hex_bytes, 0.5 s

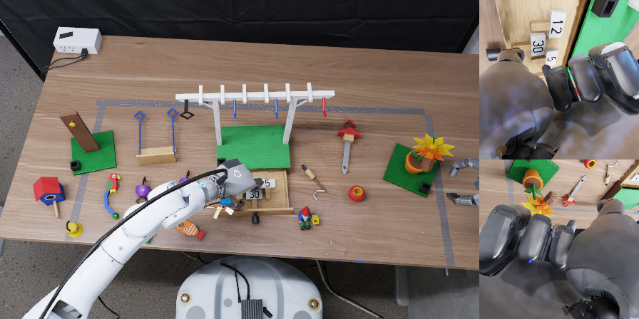R 468 853 348, -51 85 15, -35 -5 -94, 43, tips -49 -140 237, -46 -189 237, -20 -146 137, 1 -146 132, 19 -154 122. L 18 1050 401, 8 99 9, 62 -12 78, 37, tips -36 147 233, -35 192 234, -8 146 136, 12 148 131, 31 153 121. Camera 1133, 0 90 43, 100 0 0

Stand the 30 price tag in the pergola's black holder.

80080080080080080087E8008008008008008008008008008008008008008008009038C17F38CB5B9486970800800800800800800800800800800800800800800800
